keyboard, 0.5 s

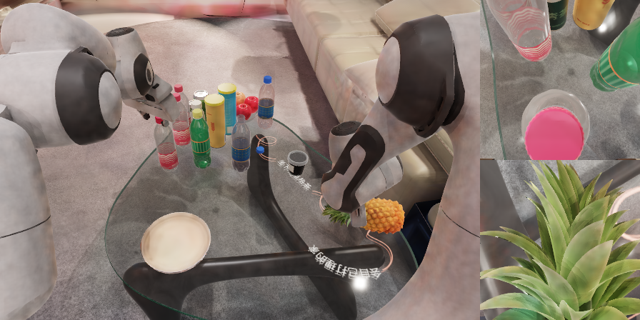R 323 684 566, 28 96 -4, 10 1 100, 78. L -264 537 797, 9 99 14, 86 -1 -51, 64. Camera 760, 0 66 75, 100 0 0

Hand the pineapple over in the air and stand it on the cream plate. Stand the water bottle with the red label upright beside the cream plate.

R> a1 f9 w1 L> d3 f5 w5
